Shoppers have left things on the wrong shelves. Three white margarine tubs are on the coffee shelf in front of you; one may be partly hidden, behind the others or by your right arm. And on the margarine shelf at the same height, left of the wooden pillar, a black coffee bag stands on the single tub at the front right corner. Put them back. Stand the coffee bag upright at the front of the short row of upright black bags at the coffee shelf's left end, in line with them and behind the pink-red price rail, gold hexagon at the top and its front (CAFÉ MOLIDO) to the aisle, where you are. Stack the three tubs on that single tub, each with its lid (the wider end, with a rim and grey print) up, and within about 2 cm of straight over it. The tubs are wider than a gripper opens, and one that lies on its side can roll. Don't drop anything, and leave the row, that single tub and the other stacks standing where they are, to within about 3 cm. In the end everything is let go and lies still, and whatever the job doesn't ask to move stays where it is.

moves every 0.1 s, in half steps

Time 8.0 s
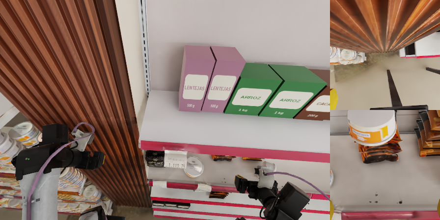C545 R594660308505557582600500494094 L420639318506589545600498490095

L484502510510496503472
L469504519517492507472
L446514523524486510484
L431518524530480512500
L424520526533478515500
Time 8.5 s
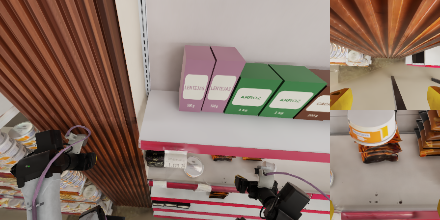C545 R594660308505557582600500494094 L411644318497586551600502503067

L424516528535480515500
L423512530537482516500
L421510531539482517500
L421510531538484519500
L419506531538484520500
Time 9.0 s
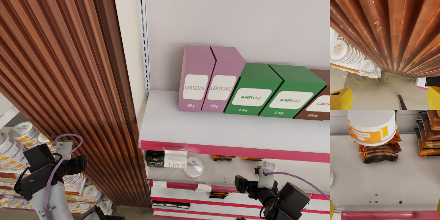C545 R594660308505557582600500494094 L396652320480576562597507523067

L417504528539484521500
L416502526539484521500
L415500523539486523500
L413494522541486524500
L412494518541484524500
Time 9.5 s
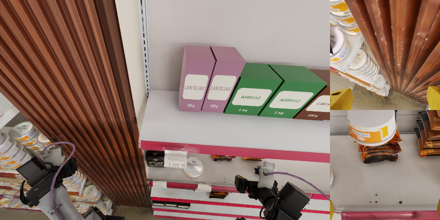C545 R594660308505557582600500494094 L380660320464563569591509539067

L409494515542484526500
L418490513539486523500
L415490510538486525500
L413490508540484526500
L429488506534488524500
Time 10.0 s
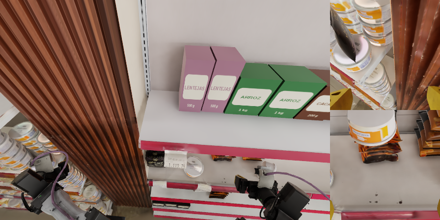C545 R594660308505557582600500494094 L365667319450548572584507554067

L426486501536488524500
L420480500538486527500
L437478499531490522500
L444478499529490522500
L446468497529490526500
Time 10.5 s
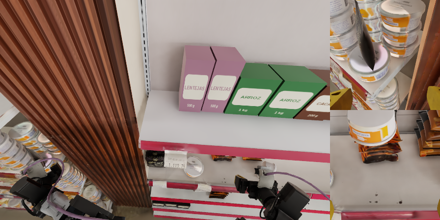C545 R594660308505557582600500494094 L353671318440534572578504563067

L449478494526490523500
L456486492524492518500
L462476494521494519500
L468476494519494519500
L478478495516496516500
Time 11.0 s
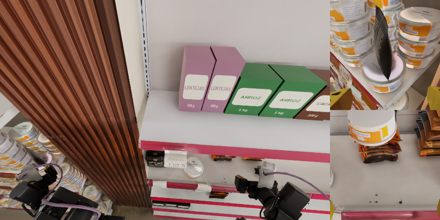C545 R594660308505557582600500494094 L345674316434524571573501568067

L484482497511498512500
L489486496510498509500
L490496497506498506500
L491502495505498504500
L492506493
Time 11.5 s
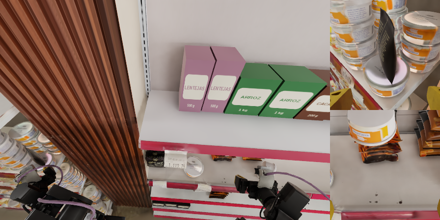C545 R594660308505557582600500494094 L343675316432521570572500569067

L494500494
L497496497
L499492497
L499492497
L499494497
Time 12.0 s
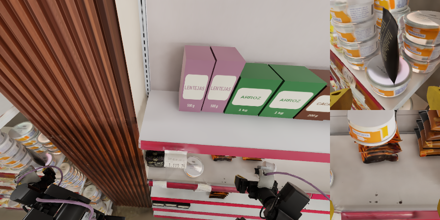C545 R594660308505557582600500494094 L342675315431520570571500570067

L501494498
hold
hold
hold
hold
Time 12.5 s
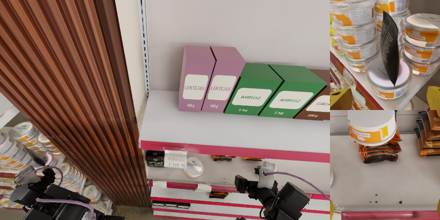C545 R594660308505557582600500494094 L342674315431518570572501570067

hold
hold
hold
L486498504503492505494
L472494510507484511494
L462512528508478513500
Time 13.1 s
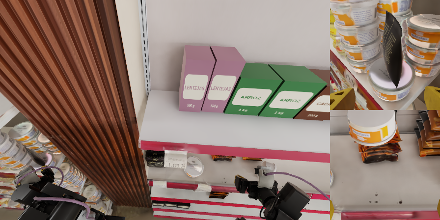C545 R594660308505557582600500494094 L341676316430517569570500571062

L457524543510474516500
L456522540510472516500
L455516536511470518500
L451504535512470521500
L449508542512472521500
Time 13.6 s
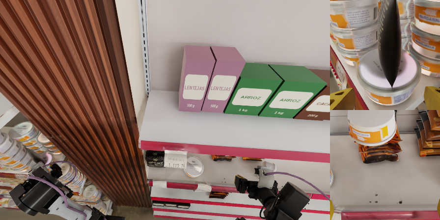C545 R594660308505557582600500494094 L336690327423517562562500578062

L459502531511476518500
L450496532510482514500
L440492537507486511500
L443490539505490510500
L458496526503492505500
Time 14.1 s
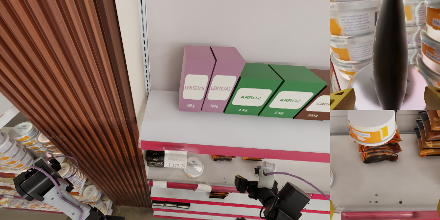C545 R594660308505557582600500494094 L327692334418509557557501582062

L476500517501496503500
L484502512500496500494
L487502508500496500494
L492504506498496499488
L492506504498496499488
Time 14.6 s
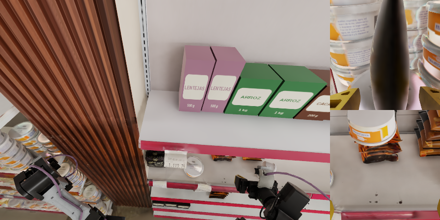C545 R594660308505557582600500494094 L325692335418508557557500582050

L492506504498496499488
L492506504498496499488
L494504504498496499488
L497504503498498499488
L499504502498498499488
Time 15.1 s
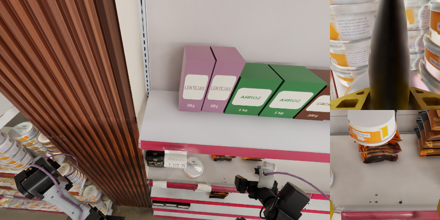C545 R594660308505557582600500494094 L324692336417508555556501583028

L500504500498500499488
L501502498500500500488
L501502498500500500488
L500502500500500500494
L500502500500500500494
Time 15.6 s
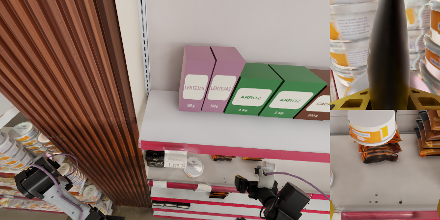C545 R594660308505557582600500494094 L324692336417508555555501583025

L501498498497500495494
L503494499494500492504
L527472488487502489500
L551448479478504484500
L569450468475506486500
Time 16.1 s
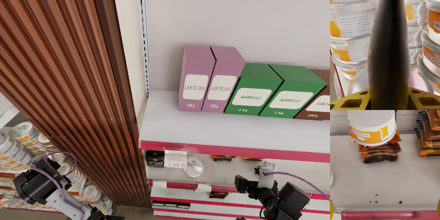C545 R594660308505557582600500494094 L328689334418517555556502583025

L569454470478506491500
L561478473482506492500
L554500477482506490500
L546498481485506493500
L529486488492504499500
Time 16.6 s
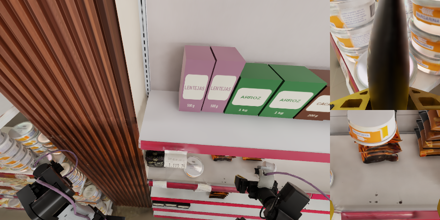C545 R594660308505557582600500494094 L339686329421530554558507581025

L533468488496506505500
L539454483497506510500
L534456486501506511500
L520458496503504511500
L510474501501504509500
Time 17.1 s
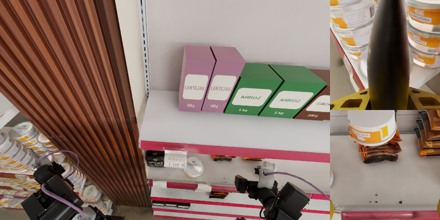C545 R594660308505557582600500494094 L343683326422531554559509580025

L508482502502504507500
L506476502504504508500
L504474501504502508500
L504472501506502508500
L501476503504502508500
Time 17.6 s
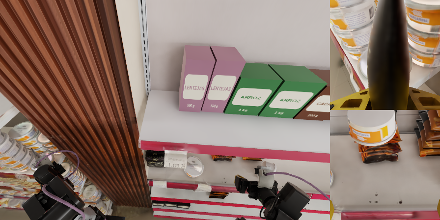C545 R594660308505557582600500494094 L344682326422530555560510580025

L501488503
L499494502
L499494502
L501494503
L499496502
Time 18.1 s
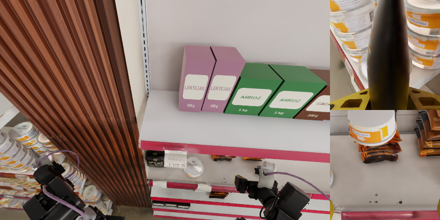C545 R594660308505557582600500494094 L344681326422529555560511579026

hold
hold
hold
hold
hold
L518518489492502493500
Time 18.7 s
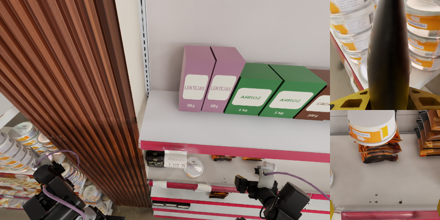C545 R594660308505557582600500494094 L344681326422528556560511579026

L536532480484504484500
L559538467476508477500
L574538459471510474500
L567542461471510474500
L567546461469512467500
